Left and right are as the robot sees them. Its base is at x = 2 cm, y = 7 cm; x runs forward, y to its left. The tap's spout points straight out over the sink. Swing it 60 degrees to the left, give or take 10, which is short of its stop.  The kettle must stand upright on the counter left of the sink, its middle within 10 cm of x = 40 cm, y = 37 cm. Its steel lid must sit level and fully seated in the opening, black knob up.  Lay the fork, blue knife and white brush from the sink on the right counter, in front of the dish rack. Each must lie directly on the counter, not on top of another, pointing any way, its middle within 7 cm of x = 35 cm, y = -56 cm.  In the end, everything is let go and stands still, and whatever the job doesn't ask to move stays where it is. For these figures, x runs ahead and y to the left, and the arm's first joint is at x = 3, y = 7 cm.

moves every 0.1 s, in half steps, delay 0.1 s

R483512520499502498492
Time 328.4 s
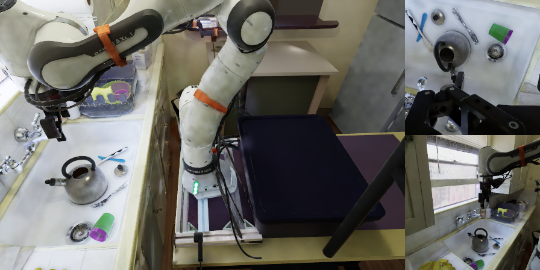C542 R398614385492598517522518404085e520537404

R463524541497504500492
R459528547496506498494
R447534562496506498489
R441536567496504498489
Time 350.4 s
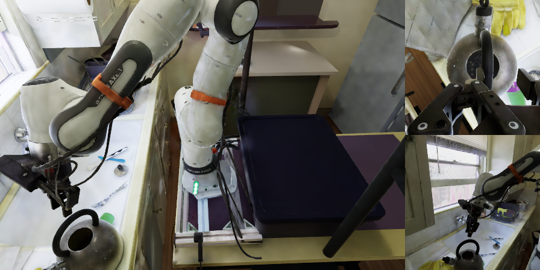C542 R403645340489594469412505547043e507534406

R484536599496472495500
R481544599495470494500
R489544574496476493500
R487548573496476493500
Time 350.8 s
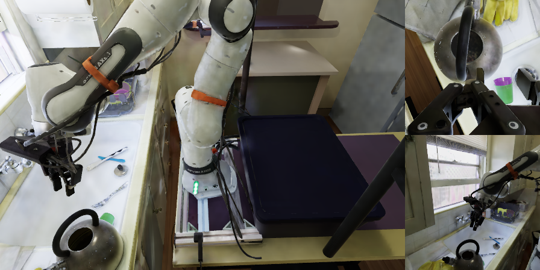C542 R399645354492593465407506537043e507534409

R485552572496474493500
R478554583495472494500
R478548568496478493500
R478552570496478493500
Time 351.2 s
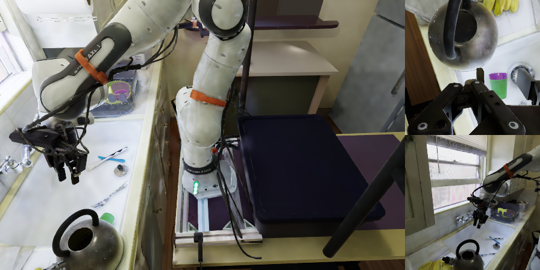C542 R397647365496592462404507528043e505534410

R477554573496476493500
R476560584495474491500
R481556571496478493500
R482560575496480493500
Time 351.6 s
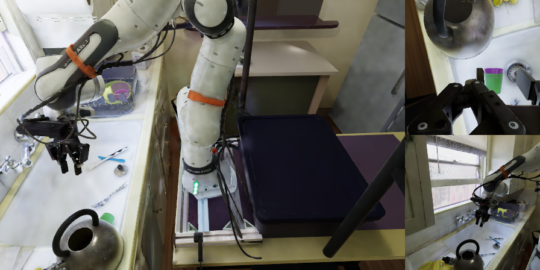C542 R394650376500591458402508519043e499533410

R483562577496478493500
R482566585496476493500
R485560572498480491500
R484564575498480491500
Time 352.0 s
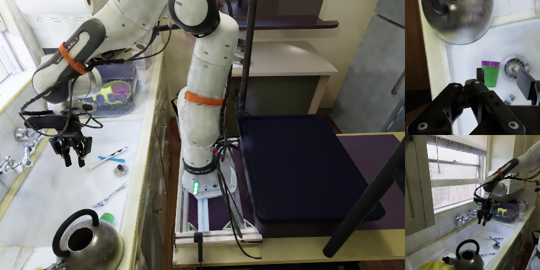C542 R391654386503590456401509511043e492533411

R484566578498478491500
R483570589496476493500
R487564575498480491500
R485566580498480491500
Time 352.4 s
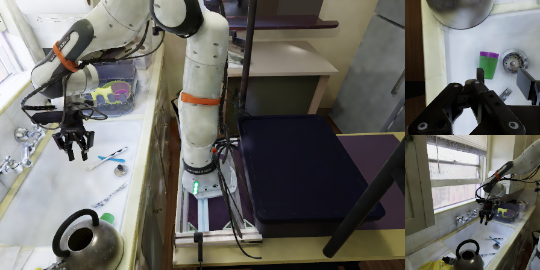C542 R389658397507589454400509503043e484534411

R485568580498480491500
R484570591496476493500
R490566576498480491500
R488568580497480490500
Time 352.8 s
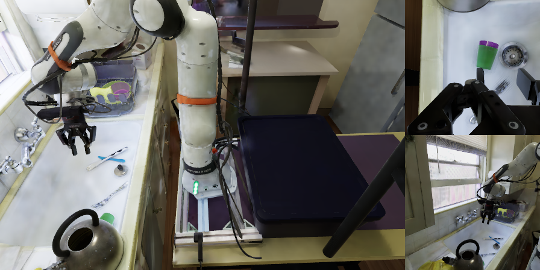C542 R386662407510588453401509496043e475535411

R488570583497478490500
R486574590495476491500
R490568576498480491500
R491572580497480490500
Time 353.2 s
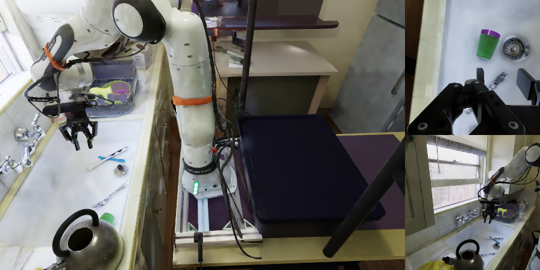C542 R383665418514587452401509488043e466538413

R491572583495478491500
R488574593495476491500
R494570578495480491500
R494572580497480490500
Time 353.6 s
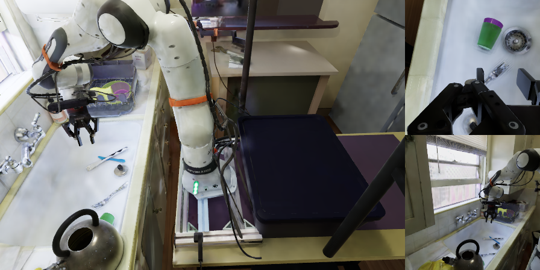C542 R381669429517586451402509481043e456543415

R494574583495478491500
R491578593494474489500
R498572579497478490500
R498580582495476488500
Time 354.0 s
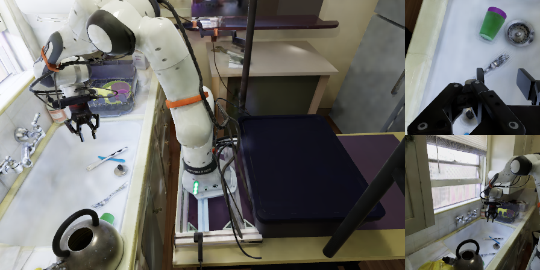C542 R378673439521584451404508474043e448548418

R499584584495474488500
R497588591494472489500
R501582577494476489500
R503594573494474489500
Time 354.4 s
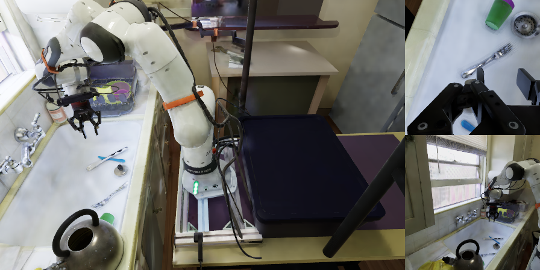C542 R376678450525583451406508466043e440556423

R505606569491470489500
R503616570491464489500
R506606555491470489500
R510616549491468489500
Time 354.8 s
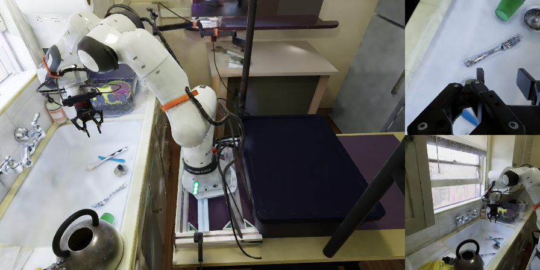C542 R374685459531582452411508455043e433565428

R512624542488466489500
R514634543487462490500
R515618534490468490500
R519626526488468492500
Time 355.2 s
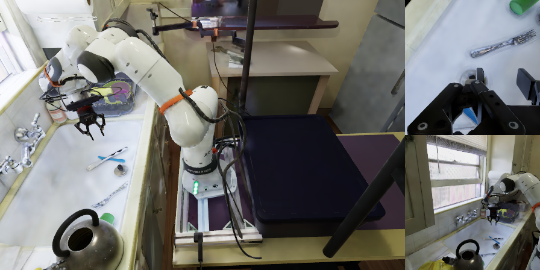C542 R374695465539580454418507444043e427577433

R522630521487464490500
R524638516485462491500
R524622514488468492500
R526626512488468492500
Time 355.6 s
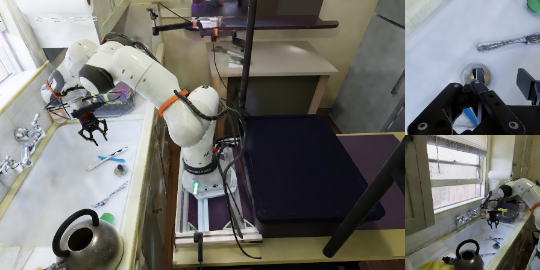C542 R374707467546577456427506432043e423588436

R526620512488470492500
R526618510486470493500
R526612510486472493500
R526602507489476493500
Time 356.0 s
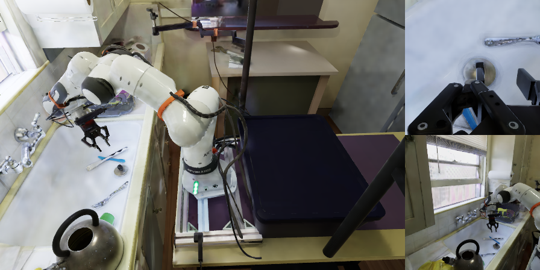C542 R375717468552575460435504424043e420599438

R526592507489480493500
R525584505489482493500
R527576504492484494500
R527574504492486494500
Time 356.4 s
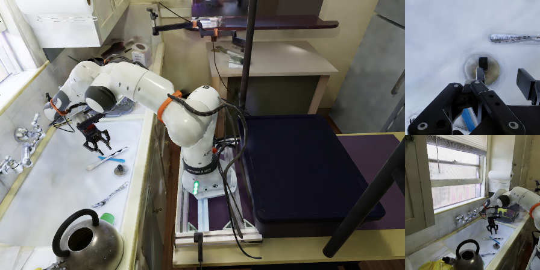C542 R375724469556574462442502419043e419608439

R528572503492486494500
R530570501492488494500
R530572501491488495500
R531568500493490495500
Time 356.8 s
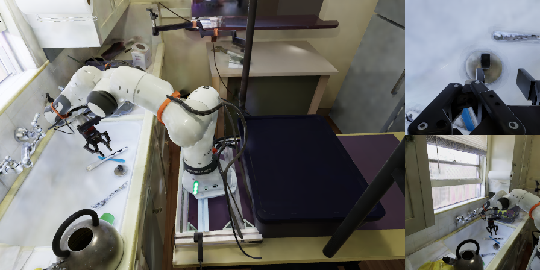C542 R375727469558573463445502417043e419612439

R531562500493492495500
R530556499493492495500
R530552499493494495500
R530550499493494495500
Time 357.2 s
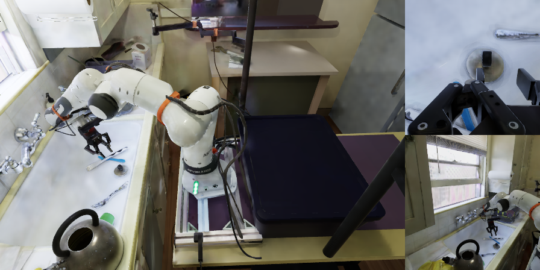C542 R375729470558573464446501416043e419615440

R532550497493494495500
R529546497496496495500
R522536498
R509522498
